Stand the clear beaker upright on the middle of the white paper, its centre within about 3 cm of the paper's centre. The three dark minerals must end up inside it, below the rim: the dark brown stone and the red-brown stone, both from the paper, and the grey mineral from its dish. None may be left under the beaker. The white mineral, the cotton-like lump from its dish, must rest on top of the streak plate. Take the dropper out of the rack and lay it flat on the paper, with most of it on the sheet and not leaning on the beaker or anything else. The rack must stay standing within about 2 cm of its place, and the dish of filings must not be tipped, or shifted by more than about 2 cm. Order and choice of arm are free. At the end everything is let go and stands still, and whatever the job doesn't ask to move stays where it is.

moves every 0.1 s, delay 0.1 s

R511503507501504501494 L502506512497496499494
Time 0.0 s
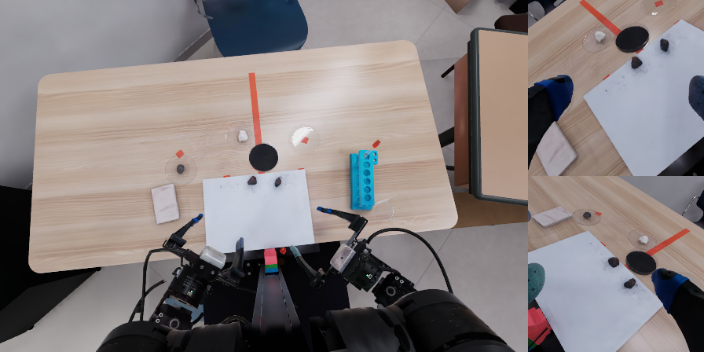C579 R521641255422524558556487582092e582596188 L478644254533542585584527454092e449597166

R522506514502507502494 L503512524493492498494
R540512524503513504487 L507518543490487496487
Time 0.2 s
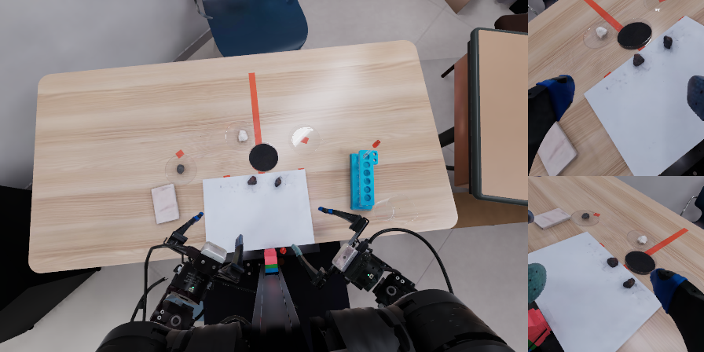C579 R523642256423523560559488580088e582596188 L478646256530545584586526456089e451600168

R551514532503517505487 L509525555487484496487
R558518535503519505487 L512526564487482495487
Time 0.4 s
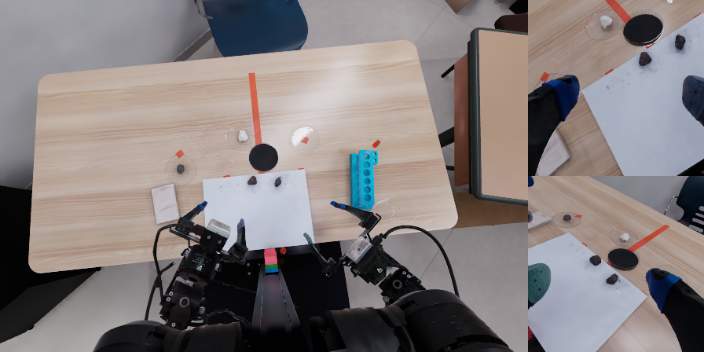C579 R532644261429518568567489573079e582599189 L478651265522552583591520464079e456611173

R559516536504519506487 L513527565486481494487
R560517537504519506487 L513528564485481494487
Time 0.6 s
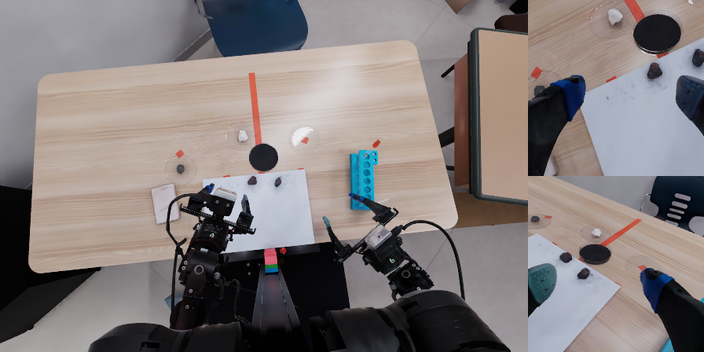C579 R543647268438513577577491563070e581602191 L480657278512560579596513475070e465622185

R560517537504519506487 L513529564484482495487e522522581
R555515539504520506487 L512532560484483495487e513509581
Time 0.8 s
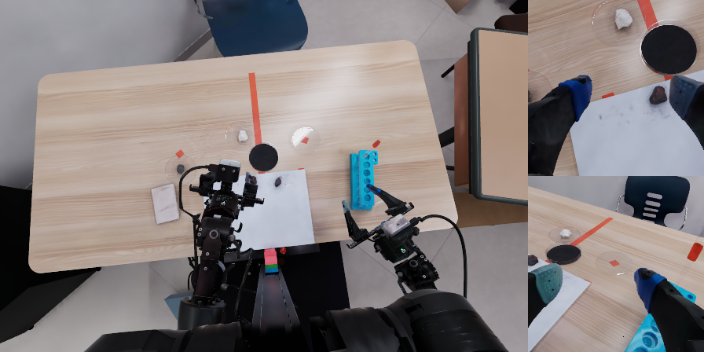C579 R555650276448508585585494552060e580607195 L482663291504568573599507488060e472629201

R549513541504520506487 L510533557485484496488
R527508536503515505487 L507530538488487497494
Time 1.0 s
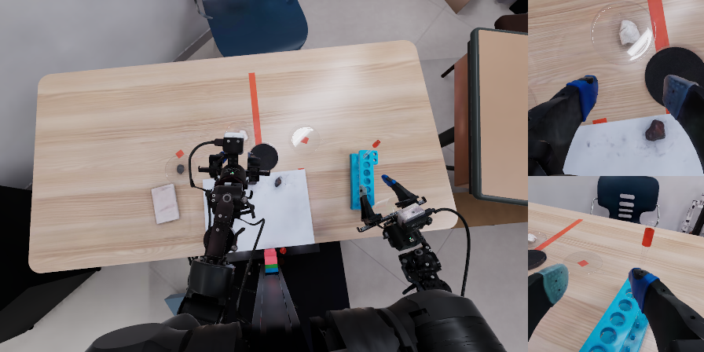C579 R565653284460504592592497540050e578613200 L483669303497575566600503500050e474630216

R509503530502510504492 L503526523491491498500
R500501516501505502500 L500517508494496499500
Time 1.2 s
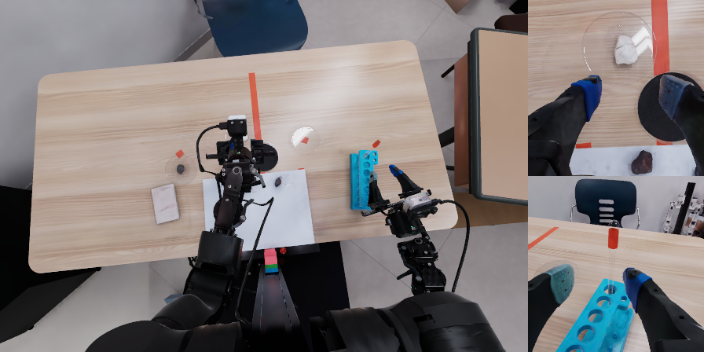C579 R570654291469501595595499531042e576617204 L484674311494579561600501509046e476628227

R500501506 L502507502497500500500
R501502500 L502500501
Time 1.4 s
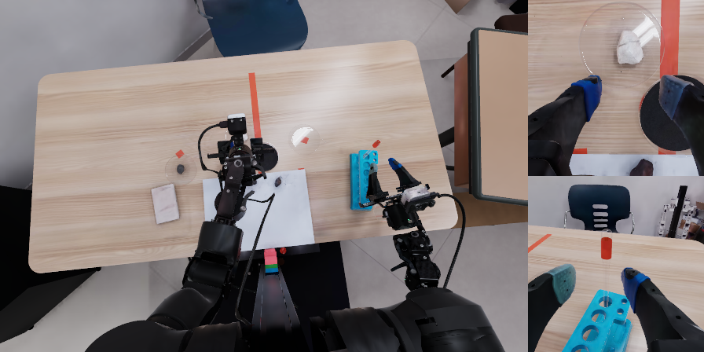C579 R570653294472499596596500528040e575618205 L484677312493581558599501512046e476628231

R501502499
hold
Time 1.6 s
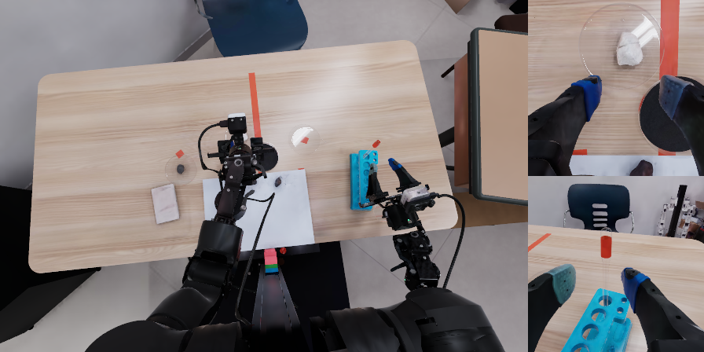C579 R570654294472499596596500528040e575618206 L484677312493581558599501511046e476627231

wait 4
R498501509 L500508506
R496502518 L500515512
R494499525 L499519514
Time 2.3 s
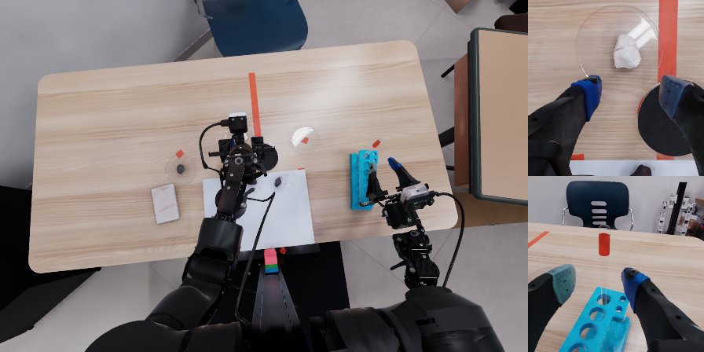C579 R570654296473500596596500527040e574619207 L484679314493581558599500511046e476627233

R494499525 L498521514
R494499520 L498518511
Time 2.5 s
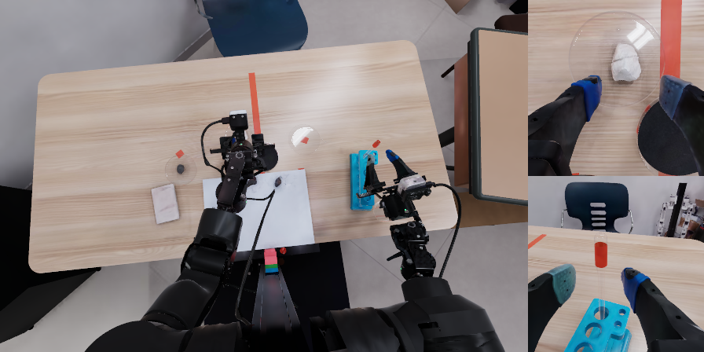C579 R569654301473500596596501527040e574621210 L484683317494581558599499511046e475625238

R495500515 L498514508
R497500508500500500494 L499507504499500501494
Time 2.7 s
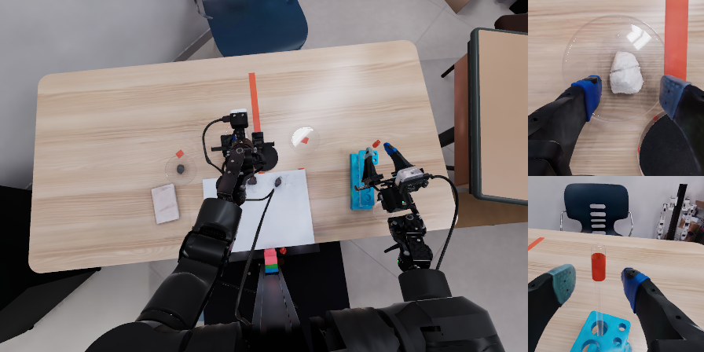C579 R568654304473499596596501527040e573622213 L484686319494581558599499512046e475622243

R499500503500500500494 L497502501500500502494
R499500501500500500487 L499500500500500500487
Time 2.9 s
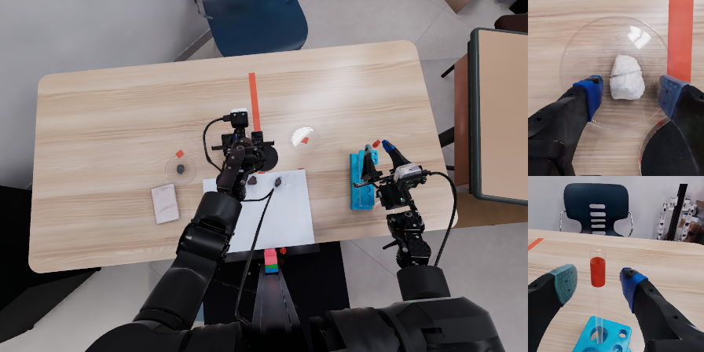C579 R567654305473500596596501527036e573622214 L484687320493582557599500512043e474620245

R499500501500500500487 L500500500500500500487
R499499501500500500487 L500500500500500500487
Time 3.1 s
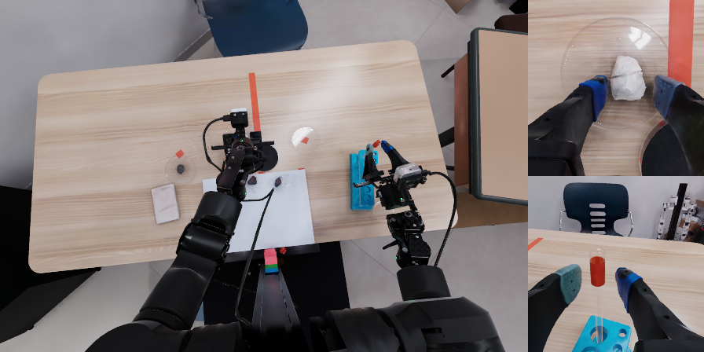C579 R567654305473500596596501527027e573622214 L484687320493582557599500512033e474620245

R499499501501499500487 L501500500500501500487
R499499500501499500488 L501500500500501500487
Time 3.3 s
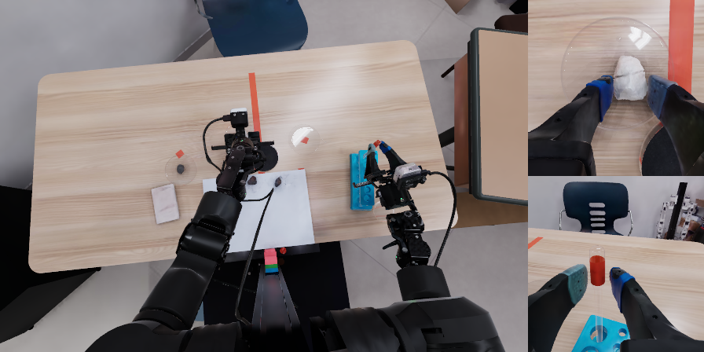C579 R567655306473500596596500527018e572622214 L484687320493582557599501512027e474620245

R500499500500500500491 L500500500500500500487
R500499500500500500493 L500500500500500500494
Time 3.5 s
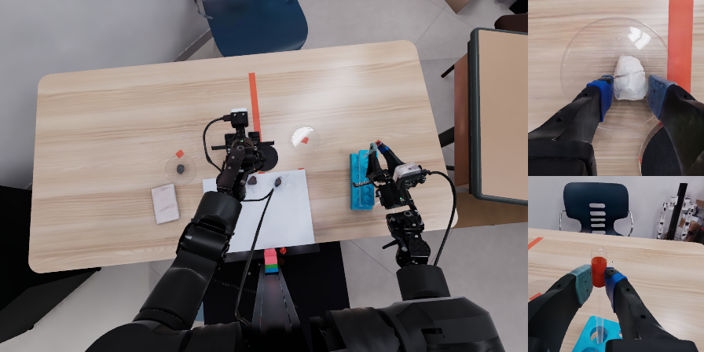C579 R567654306473500596596500527008e572622214 L484687320493582557599500511027e474620245

R500499500500500500495 L500500500500500500494
L500500500500500500494
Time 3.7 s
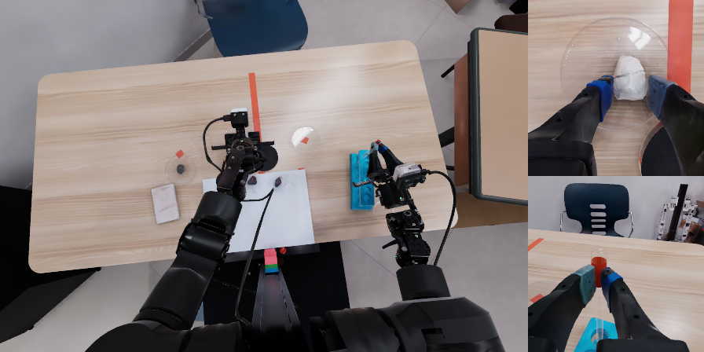C579 R567654306473499596596500527005e572622214 L484687320493582557599500511027e474620245

L500500500500500500504
hold
R500501499500500500504
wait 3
R500488499 L500488499
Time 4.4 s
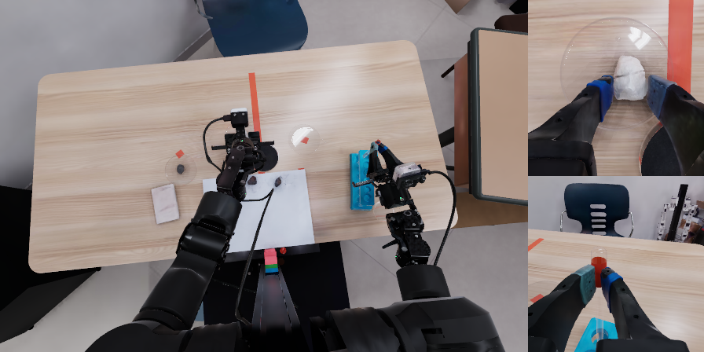C579 R567654306473500596596500527005e572622214 L484687320493582557599500511027e474621245

R500476499 L500475498
R501462499 L491466491
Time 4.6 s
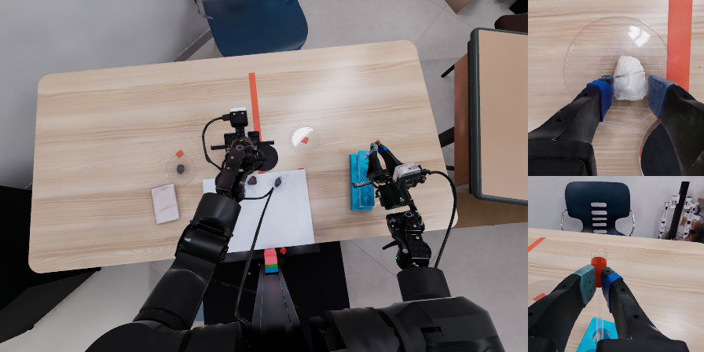C579 R566652305472501596596501528005e573622212 L484685319493583556599500512027e473622243

R501455499 L482465482
R500453499 L466478468e458514461
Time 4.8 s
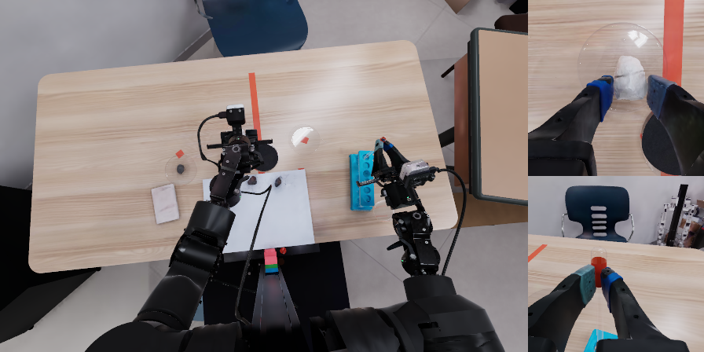C579 R567645305473501596596501527005e575619209 L481678317493582556599500512027e469625238

R499453499 L458489460e455509455
R489475494491500497500 L453497453
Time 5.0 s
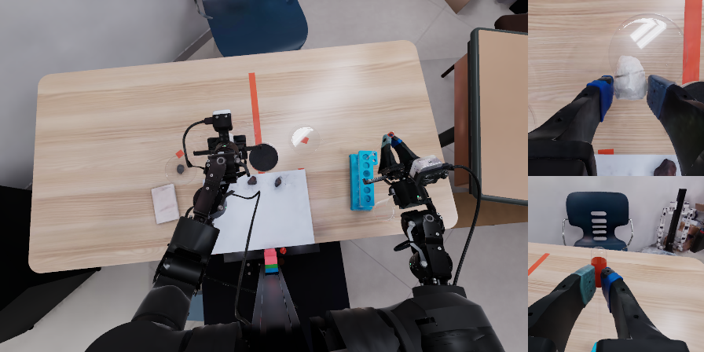C579 R567636305473501596596501527005e577617205 L473674310493581557599501512027e461628230

R478497489482500495500 L455497453
R468516485476499495500 L454495455
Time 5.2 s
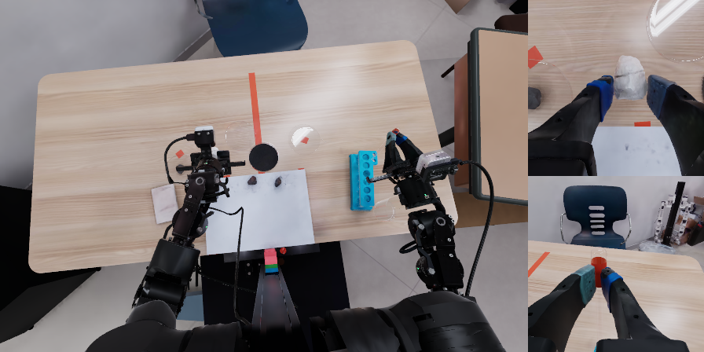C579 R565633304474511596597500526005e578615202 L464674300493582557599501511027e452628219

R465526484473500495500 L453496455
R462531483472500495500 L453496455
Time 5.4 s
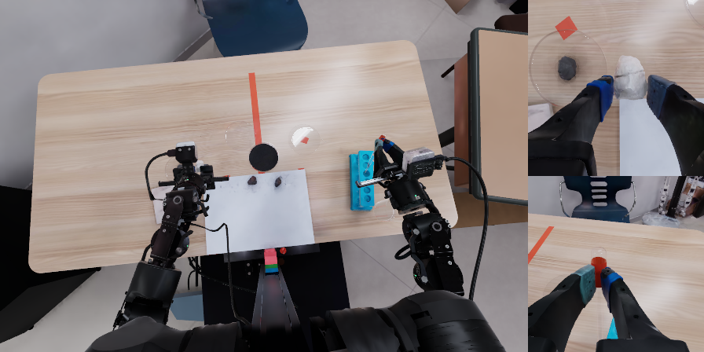C579 R559638300476530592597501525005e578613201 L454674290493582557599501511027e446626209

R462529484473500494500 L453497454
R463528486473500494500 L456502458
